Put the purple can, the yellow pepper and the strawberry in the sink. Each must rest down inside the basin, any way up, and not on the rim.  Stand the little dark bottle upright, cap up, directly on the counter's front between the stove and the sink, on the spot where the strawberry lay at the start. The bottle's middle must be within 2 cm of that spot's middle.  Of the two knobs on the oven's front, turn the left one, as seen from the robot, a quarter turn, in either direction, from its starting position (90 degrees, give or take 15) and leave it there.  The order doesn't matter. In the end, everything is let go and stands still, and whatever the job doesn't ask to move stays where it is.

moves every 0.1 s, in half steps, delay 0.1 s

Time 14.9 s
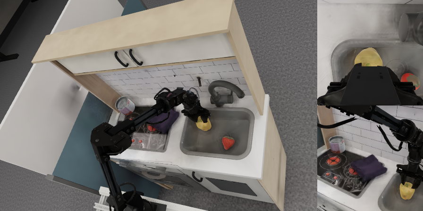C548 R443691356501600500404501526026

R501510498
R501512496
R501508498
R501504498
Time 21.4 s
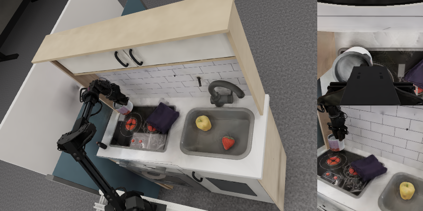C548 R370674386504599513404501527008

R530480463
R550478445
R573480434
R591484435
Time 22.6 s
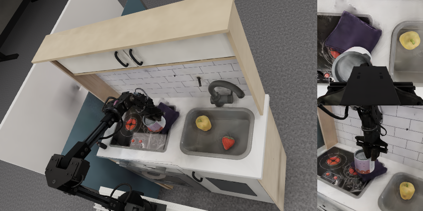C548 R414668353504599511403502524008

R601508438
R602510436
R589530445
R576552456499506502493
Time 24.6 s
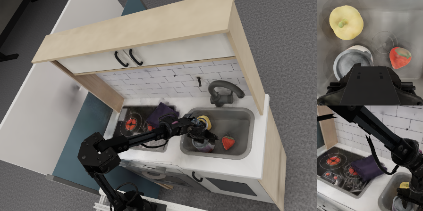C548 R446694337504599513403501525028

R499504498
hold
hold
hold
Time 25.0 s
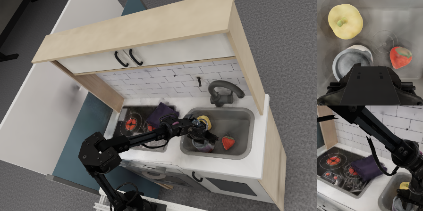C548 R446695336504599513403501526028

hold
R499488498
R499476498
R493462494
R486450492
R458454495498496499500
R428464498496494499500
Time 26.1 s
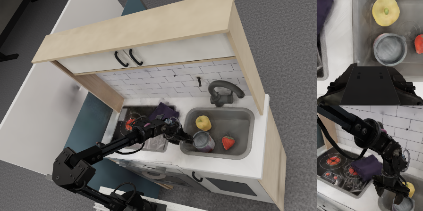C548 R426685336503599511403500525039

R381476520496486501500
R381478519496486501500
R382478517496486499500
R382478517496484499500
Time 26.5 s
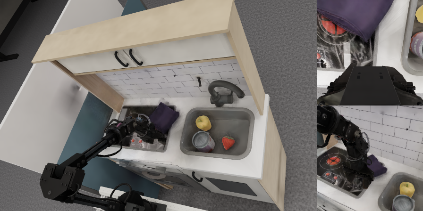C548 R403681340502600508402500520040

R382478517498486499500
R384478517496486499500
R383476519498486499500
R381476519498486499500
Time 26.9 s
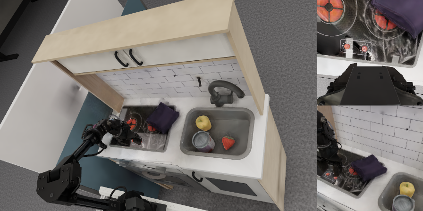C548 R379677343501600506401500514040

R382480515494486498500
R382480517496488499500
R384484517496488499500
R384484515496488499500
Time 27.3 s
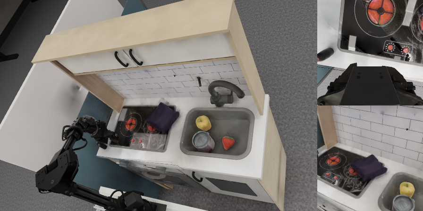C548 R357673347501600504400500507040

R399498513496490499500
R415510509496492501500
R447516505496496499500
R471516501496496499500
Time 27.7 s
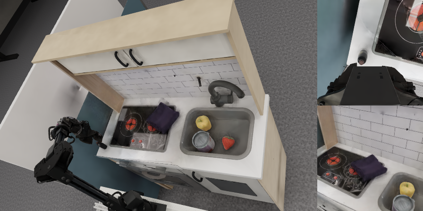C548 R339674350500600502400500502040

R486506498
R490498497
R492496498
R492496498
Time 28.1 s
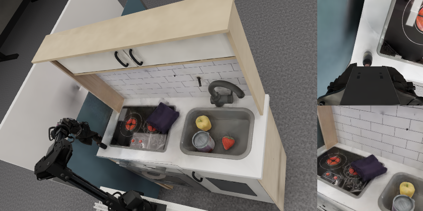C548 R337676351501600500400501501040

R492494498
R494496498
hold
hold
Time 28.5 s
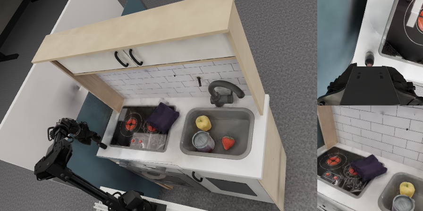C548 R337675351500600501400500501040

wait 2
R502520501
R506542502
R504550501
R504548499
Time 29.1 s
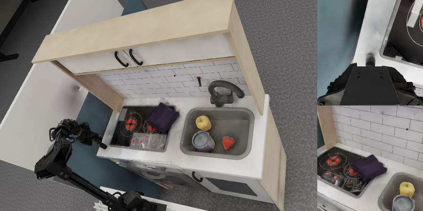C548 R336679351500600501400500500040

R504536501
R504528501
R504516501502502501460
R506508502500502500460
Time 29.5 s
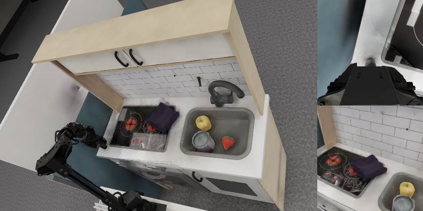C548 R336685351501600500400501501033

R503502503502500501475
R501504502502500501482
R503502503502500501482
R504504501500500500482
R501474502
R502444501
R499456502
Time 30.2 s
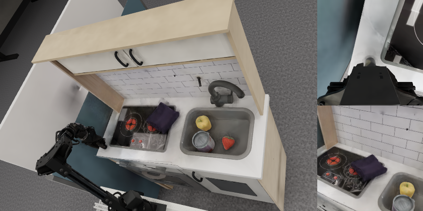C548 R337685350502600499400502501019

R498474506
R499490502
R502492501
R502492501
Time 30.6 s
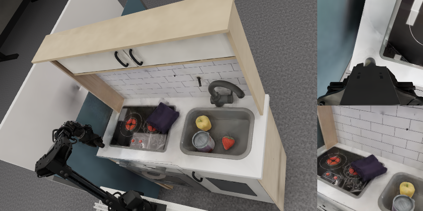C548 R336681350501600499400501501019

R502492501
R500492500
R499494502
hold
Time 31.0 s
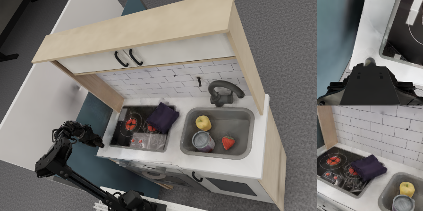C548 R337681350501600499400501501019

hold
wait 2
R511500497
R520500493
R549498486
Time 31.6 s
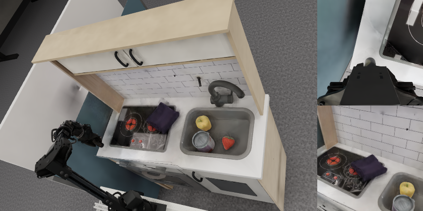C548 R337680350501600500400501500019

R576504479
R597502478
R607500476
R612500474
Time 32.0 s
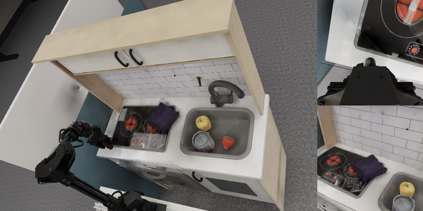C548 R352680345501600498400501499019

R611500471
R611500471
R613502472
R613502472
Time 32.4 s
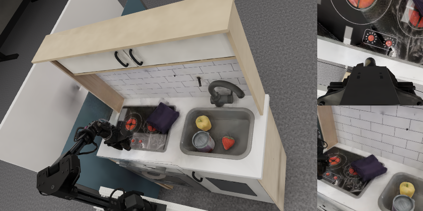C548 R374679339500600498400500498019

R613502470
R611502469502506499490
R609502471502506499490
R592502472
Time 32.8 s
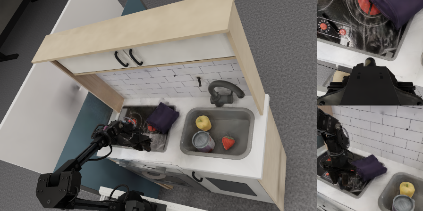C548 R396679334500600498400500498019

R578504477500506500490
R549518486
R527532491
R511532497
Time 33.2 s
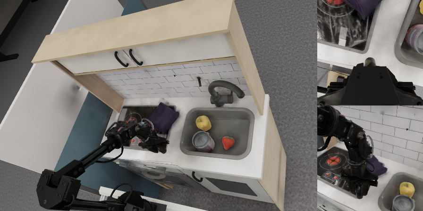C548 R409680331500600500400500500019

R505530495
R502526494
R502522494
R501516496500500500532
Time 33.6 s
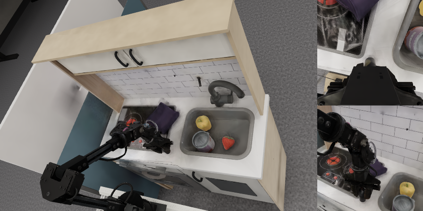C548 R410684331501600500400501500019

R502512494500500500532
R500508494498500499525
R501506496498500499507
R501508496
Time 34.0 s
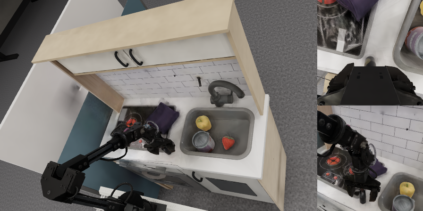C548 R410685331501600501400501500049

R501508496
R501506498
R501502498
hold
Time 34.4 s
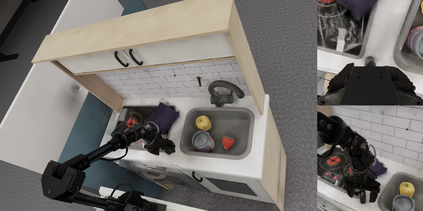C548 R410685331501600500400501500049

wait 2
R500488500
R500476500
R500452500504502501500
R501432498506502500500
R495432503516504496500
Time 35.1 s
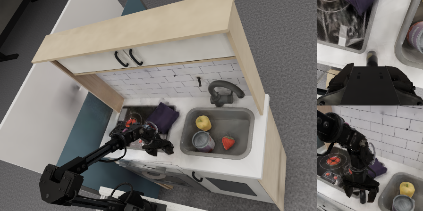C548 R410681329499600498400499501049

R487446501520506495500
R454472494519506497500
R426492489519508499500
R402510489521502497500
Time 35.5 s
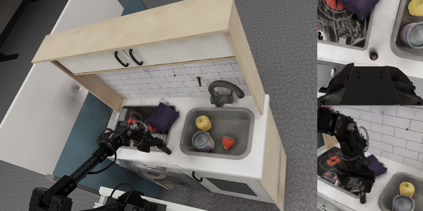C548 R406673328503599510400502508049

R396516493526500496500
R402518489521498497500
R409516491519496497500
R419516493518496496500
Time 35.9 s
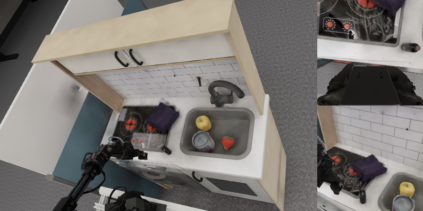C548 R387677327507597525401503517049

R422514490515494498500
R424514490515496498500
R426518489516496496500
R424524490514496495500
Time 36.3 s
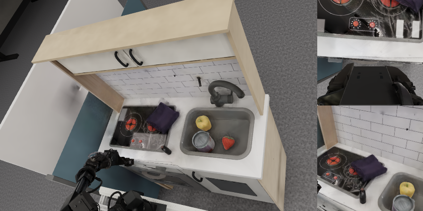C548 R372679326510592538402502521049

R424528490514496495500
R428540498516498494500
R433548503518500496500
R446560509516500494500
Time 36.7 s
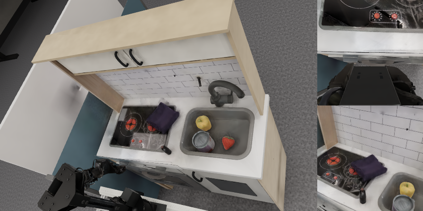C548 R360686325514586548403502525049

R455566515516500494500
R465562516514500495500
R471556515511500497500
R485544517505500497500
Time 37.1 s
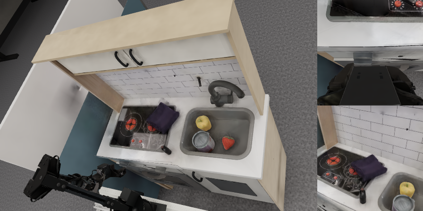C548 R352698329518580558404501528049

R495536519
R499524520
R499520518
R498514516
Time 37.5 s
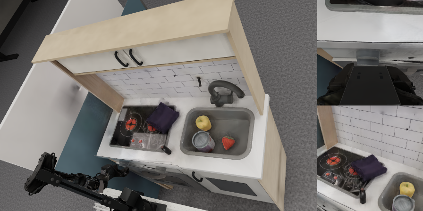C548 R351705331518579559403503525049

R497510512
R496504509501500502460
R494500507501500502460
R495500503502502501464
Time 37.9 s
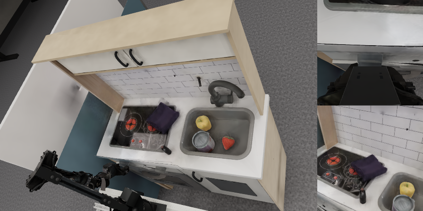C548 R351707333517579559403502525038

R498500501502502501463
R497498503501502502463
R497500503
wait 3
R500498500498500485490
R499498498493500471490
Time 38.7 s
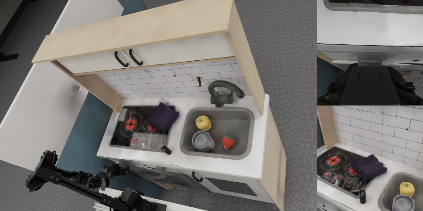C548 R351707333518579559403504525038

R497498497492500467490
R499500498493498465490
R498500499495498465490
R501500498493498465490
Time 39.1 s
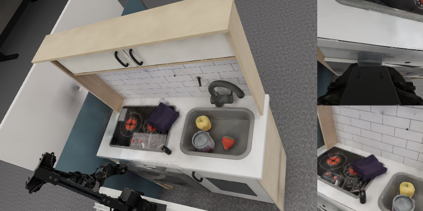C548 R351707333537576554407527525037

R501498498491496463490
R501498498493496463490
R501498498493496463490
R501498498491496463490
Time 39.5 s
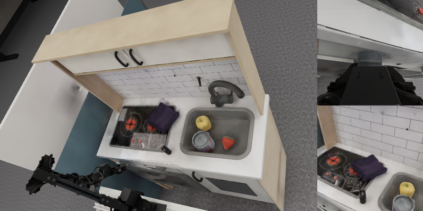C548 R351707333555567551417551523037

R501498498491496463490
R502498499491496463490
R502498499491494463490
R500496500491494463490
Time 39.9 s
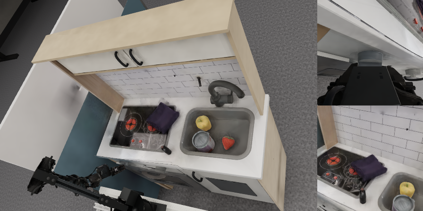C548 R352706333570553548432571518037

R501496498491496463490
R502496499491496463490
R502496499492494461490
R502496499492494461490
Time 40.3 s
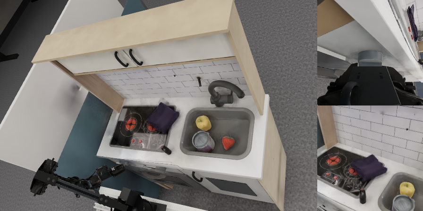C548 R352706333580537547453587513037

R500496500491494463490
R500494500491494463490
R502494501490494460490
R502494501490494460490
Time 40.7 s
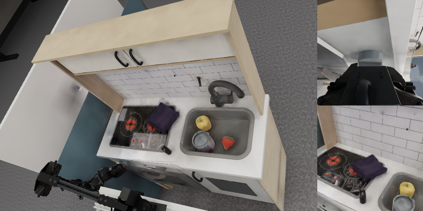C548 R352706333586518547476597506037

R502494501489494462490
R500494500489494462490
R500494500494496476490
R499496502498496491490
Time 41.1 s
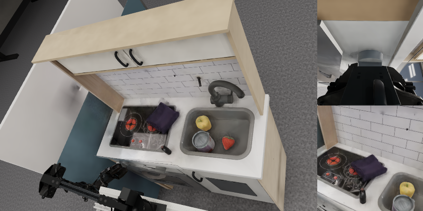C548 R352705333587501549500600499037

R498496501
R498496499
R499496502
R499496502
R499496502
R498496501
hold
R500498500500500500514
R500498500500500500512
R498498499500500500509
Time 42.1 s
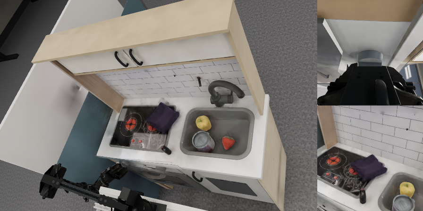C548 R352705333586499551502600499042

hold
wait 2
R499500489
R495500480
R490494468
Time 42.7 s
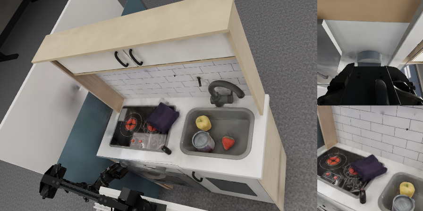C548 R352705333587498550503600499047

R485488461501500502500
R489464472505498512500
R495440488507498520500
R499430496507502527500
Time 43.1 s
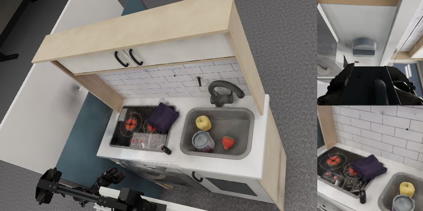C548 R351700328587500550500600500047

R502434494506502524500
R499454496504500518500
R496472499502500515500
R497490497502500509500
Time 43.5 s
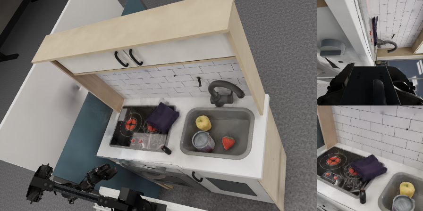C548 R352688327587508548489599504047

R497500497
R497504497
R499502498
hold
R496502499
R496502499
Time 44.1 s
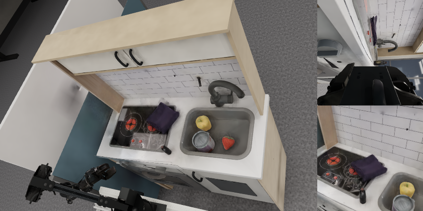C548 R352687327587509548487599504047

hold
hold
hold
hold
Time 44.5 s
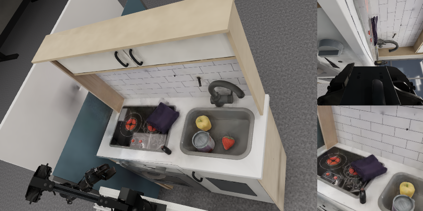C548 R351687327587510548486599504047

hold
hold
hold
hold
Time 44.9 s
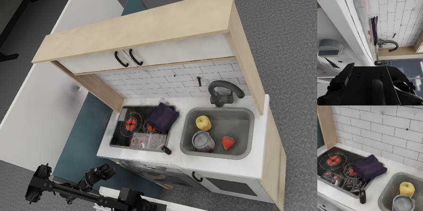C548 R351687327587510548486599504047

hold
hold
hold
hold
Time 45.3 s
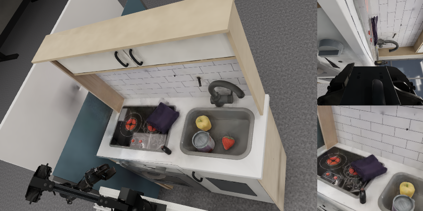C548 R351687327587510548486599504047

hold
hold
hold
hold
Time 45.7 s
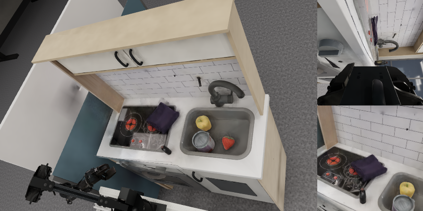C548 R351687327587510548486599504047

done
